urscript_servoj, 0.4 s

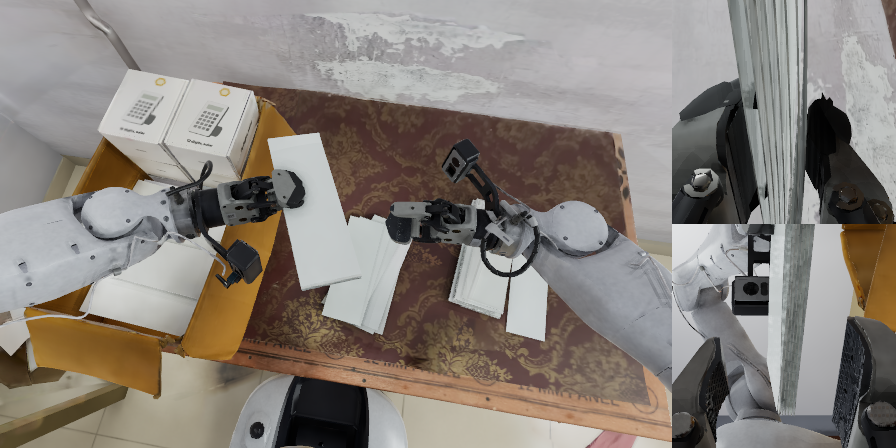R joints -147 46 136 -85 110 -22 61, 454 -55 351, -1 100 1, 0 1 -100, 48. L joints 124 42 -110 -109 65 30 31, 467 97 350, 40 -91 -12, -11 8 -99, 16. Camera 247 -1 849, 34 6 -94, 16 -99 0
servoj([-2.5672, 0.8093, 2.3687, -1.4870, 1.9239, -0.3915, 1.0643]) # right
rq_move(154) # right
servoj([2.1570, 0.7364, -1.9206, -1.9110, 1.1430, 0.5215, 0.5476]) # left
rq_move(222) # left

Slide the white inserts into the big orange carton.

servoj([-2.5506, 0.7328, 2.3476, -1.4534, 1.9124, -0.3703, 1.1534]) # right
rq_move(152) # right
servoj([1.5752, 0.5701, -1.4590, -2.1460, 1.1684, 0.2304, 0.4294]) # left
rq_move(255) # left
